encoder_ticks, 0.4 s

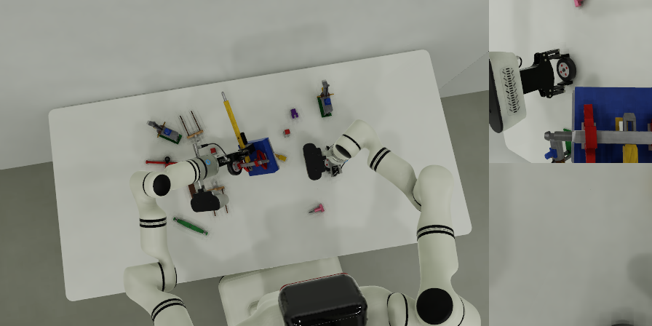R joints 61 93 -141 -50 75 68 -54, 378 -219 14, 0 0 -100, 100 -7 0, 52. L joints -48 -106 81 62 -69 -81 -191, 442 37 189, 18 -70 -69, 17 71 -68, 22. Camera 222 81 1385, 16 -3 -99, -25 -97 -1
2737,3111,447,1475,2902,2827,1429,52,1504,847,2969,2752,1266,1125,-128,22

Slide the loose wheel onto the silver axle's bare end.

2748,3039,475,1369,2931,2879,1455,11,1496,797,2930,2638,1206,1165,-59,0
